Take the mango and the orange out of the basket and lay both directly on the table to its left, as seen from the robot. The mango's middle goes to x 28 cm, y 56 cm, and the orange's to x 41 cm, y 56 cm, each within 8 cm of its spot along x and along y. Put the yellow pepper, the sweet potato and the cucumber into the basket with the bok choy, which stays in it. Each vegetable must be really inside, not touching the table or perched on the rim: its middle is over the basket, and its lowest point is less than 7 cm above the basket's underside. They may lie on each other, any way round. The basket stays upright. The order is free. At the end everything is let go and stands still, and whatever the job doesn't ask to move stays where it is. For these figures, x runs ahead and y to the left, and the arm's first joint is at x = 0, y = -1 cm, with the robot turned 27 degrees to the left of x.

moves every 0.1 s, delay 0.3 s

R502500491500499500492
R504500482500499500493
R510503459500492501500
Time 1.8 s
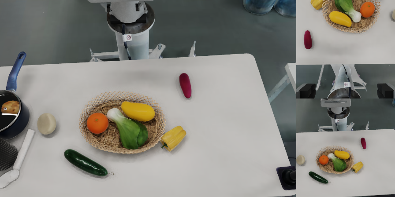C563 R479639400499600500400499494079e471559516

R515507437500484501500
R520516419500473502500
R521524408501465503500
R520537405501458504500
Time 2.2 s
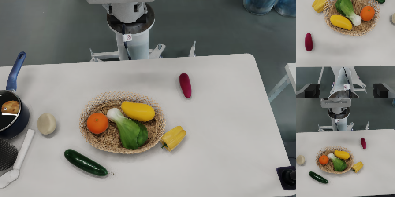C563 R480638395500600498400499491069e471558511

R518545405501454505500
R515557412501451505500
R513565419500449506500
R510575431499450505500
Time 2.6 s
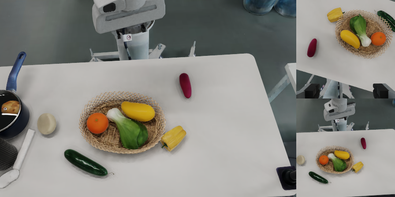C563 R487643370499600495411497454069e473552485

R508582442499451505500
R506584456499457505500
R504583466499462504500
R503572477499471503500
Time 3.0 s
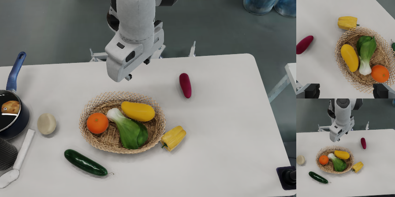C563 R491662351498600492444493417069e477555458

R501561484499478503500
R500544491499486502500
R500530494499491501500
R500517495499494501500
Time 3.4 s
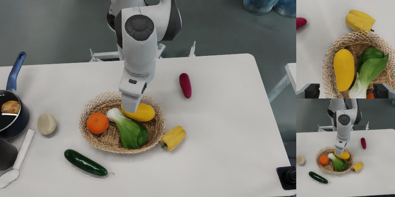C563 R492684344498600491473491404069e480561441

R499508495499496500500
R499504496499497500500
R499503496
R499504497
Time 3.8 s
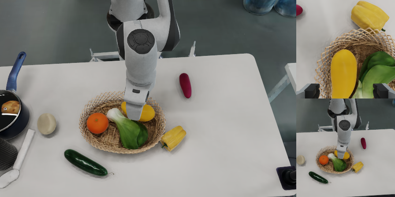C563 R493691344498600491478491403069e481565436

R499504497
R499504497
R499504498
R499503498
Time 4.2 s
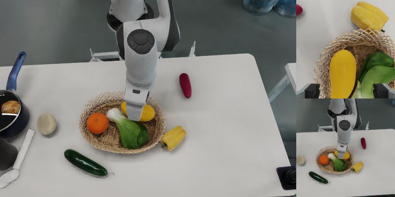C563 R493691344498600491479491403069e481565435

R500502499
hold
hold
hold
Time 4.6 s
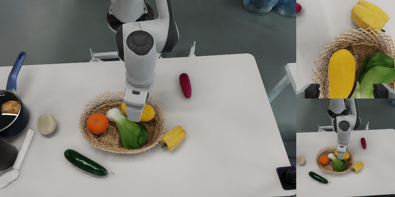C563 R492692343498600490480490402069e480566434

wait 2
R498509501
R497520500
R496532501
R496542502500501501500
R497540502
R497534502
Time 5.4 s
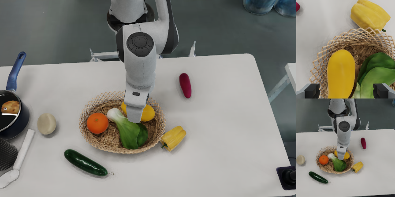C563 R492694343498599490481490402069e480567433

R497525500
R497518499
R497510498
R497505498
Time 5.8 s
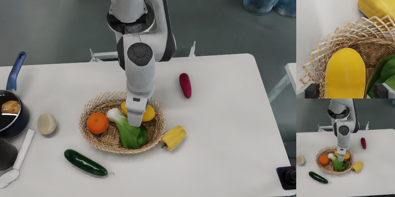C563 R492705344498600491482490402069e481572427

R497502498
R497500498499503501500
R498500499
hold
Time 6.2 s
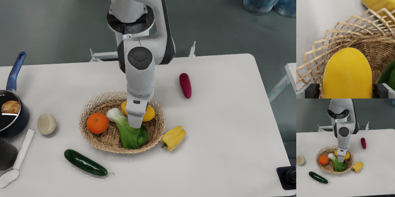C563 R492709344498600491482490402069e481574425

hold
R502501501
R502500501
hold
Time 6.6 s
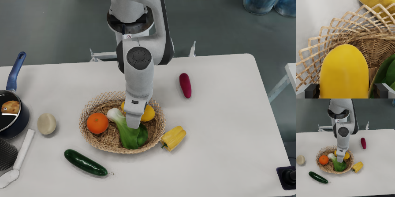C563 R491708344498599490479490403069e481574424

hold
hold
hold
R499500500500500499495
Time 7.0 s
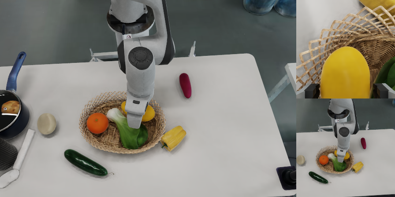C563 R491709344497599490479489403069e482574424

R500500500500500499495
R500500500500500499495
R500500501500500499493
R500500501500500499495
R500500501500500499493
R500500501500500499493
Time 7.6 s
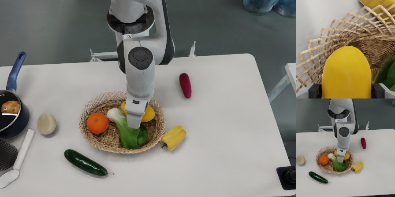C563 R491709344497599490479489403061e482574424

R500500501501500499495
R501500501501499500495
R501500501501499500506
hold
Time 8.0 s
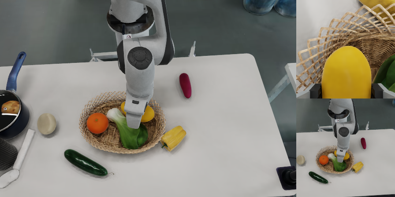C563 R491709344497599490479489403058e482574424

hold
hold
hold
hold
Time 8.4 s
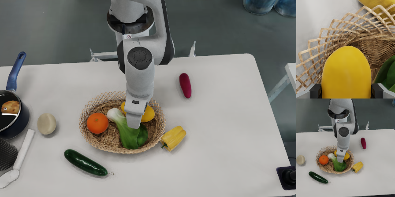C563 R491709344498599490479489403058e482574424

R500490501
R500481501
R509461502
R518442504501498500500
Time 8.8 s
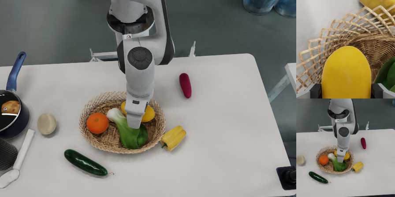C563 R491709344498599490480489403058e482574425

R540440508501496500500
R558444513501495500500
R575463519502493500500
R585480523503493500500
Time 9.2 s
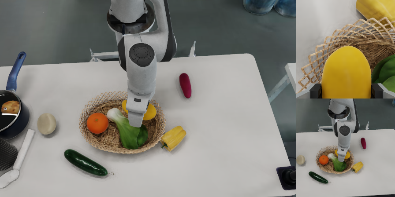C563 R495699343498600491482491402058e482570429

R588492523504493500500
R588497520504493501500
R587498515504493501500
R587501511503492502500
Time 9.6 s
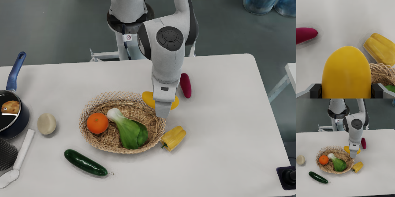C563 R515691348500600493491493401058e486566436

R587506508503493502500
R588511507503493502500
R586520505502494502500
R584527503502494503500
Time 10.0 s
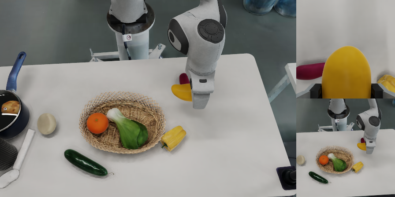C563 R545689356502600497503497400058e494568436

R568538500501496503500
R553545498500498503500
R531545495
R516540492499501503500
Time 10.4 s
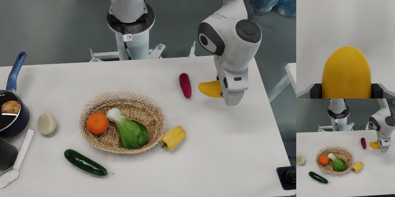C563 R567693361502600501510500401058e502574432

R507530490497502502500
R503521490496502501500
R503512491496502501500
R502505492496502501500
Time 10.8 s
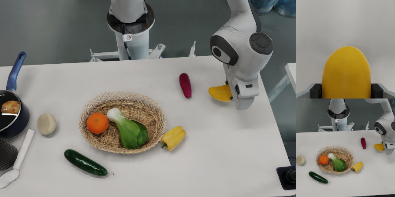C563 R577706363501600504513504401058e510583427

R503501492496502501500
R502500492496502501500
R502501493496502501500
R502501493496502502500
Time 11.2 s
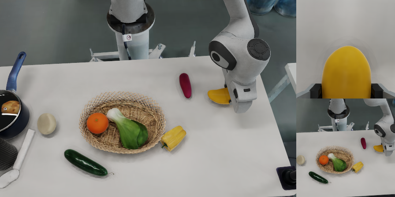C563 R577709362501600504513504401058e511586425

R502502494496501501500
R502502496497501501500
R502502499
hold
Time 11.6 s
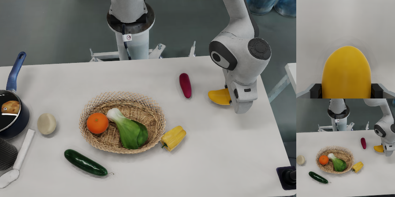C563 R577709361501600502512502401058e511586425

hold
hold
hold
hold
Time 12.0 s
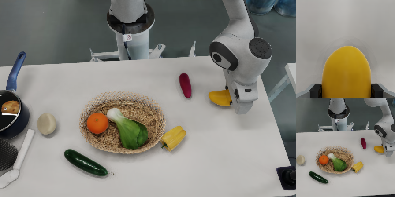C563 R578710361500600500511500401058e512586425

hold
hold
R499499500500500500521
R499499500500500500521
R499499500500499500515
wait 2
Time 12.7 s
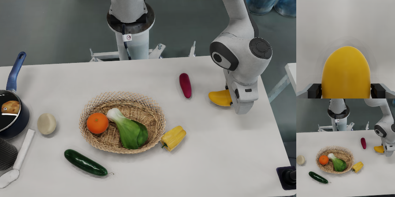C563 R578710360500600500511500401079e512586425

hold
hold
hold
hold
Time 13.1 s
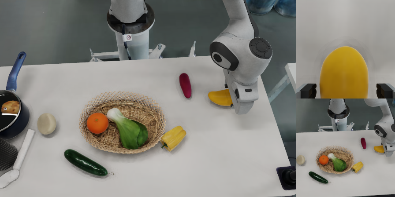C563 R578710360500600500511500401078e512586425

hold
R499491500
R499482500
R488468492501497500500
R477457485502495501500
R456457473504489502500
R441461465506485502500
R432474459507480502500
R429484457508477501500
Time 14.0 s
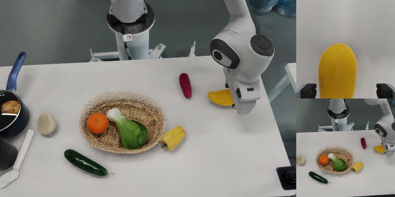C563 R575703356500600498515498401078e509583426

R432493456508476501500
R435498456509475501500
R442501457508477501500
R448504458507480501500
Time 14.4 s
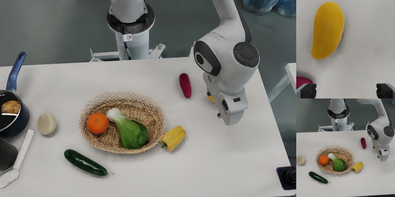C563 R551694340497600502536503407078e498580423

R459506463506485500500
R467506468505488500500
R480505477505492500500
R489504484504495500500
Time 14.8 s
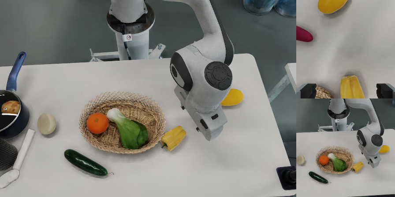C563 R531693327494600505554508416078e490582418

R498504492504497499500
R503503497503498499500
R505503500503499499500
R505502501503499499500
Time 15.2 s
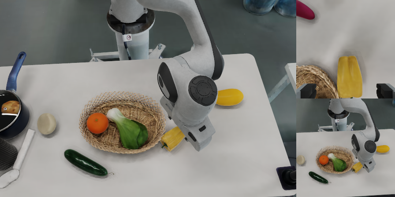C563 R524694321493600506558509419078e487586415

R505502501503499499500
R504502501503499499500
R503502500
R502502499
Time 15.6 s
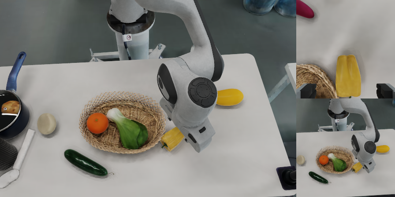C563 R524694321493600507559509420078e487586415

R500502499
hold
hold
hold
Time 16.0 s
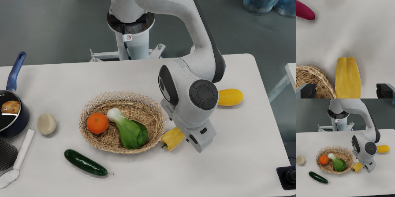C563 R525694321494599509560511420078e487587414

R501499501
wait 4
R502507500
R504515499
R505528500500501501500
R506539499
R505540498
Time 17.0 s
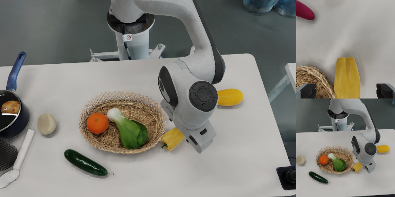C563 R525695321494599509560511421078e487589413

R504536496497502501500
R502530495497502501500
R502524494496503501500
R501519494496502501500
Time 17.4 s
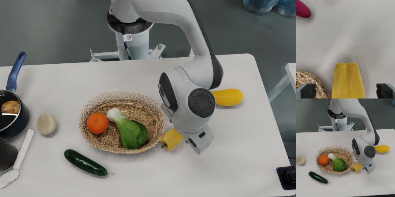C563 R526705323495599512560513421078e487593411

R500517494496502502500
R500512494496502502500
R500508494496502502500
R501505494496502502500
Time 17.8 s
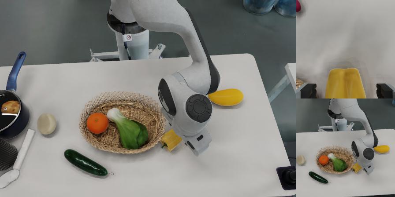C563 R527710323495599512560513421078e488596409

R501503494496502502500
R501503494496502502500
R500504495496502502500
R501504496497501502500
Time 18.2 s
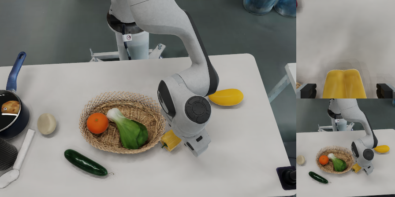C563 R526712323495599512560513421078e488597408

R501503498
hold
hold
hold
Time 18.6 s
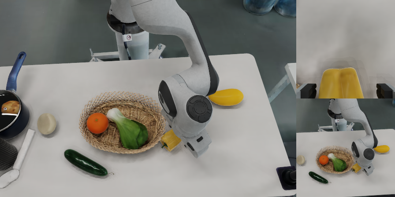C563 R527713322494599510559511420078e489597409

hold
hold
hold
hold
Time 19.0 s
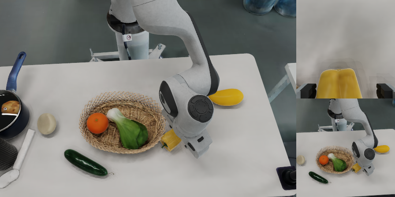C563 R527713321493599509558511420078e489598409

R499500501500500500495
R499500501500500500495
R499500501500500500493
R499500501500500500493
R499500501500500500493
R500500501501500499493
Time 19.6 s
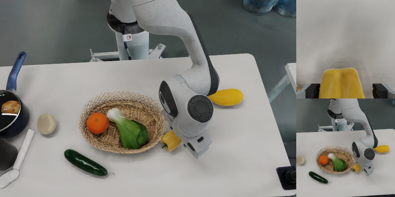C563 R527713321493599509558511420069e489598409

R500500501501500499493
R500500501501500499493
R500500501501500499493
R500500501501500499495
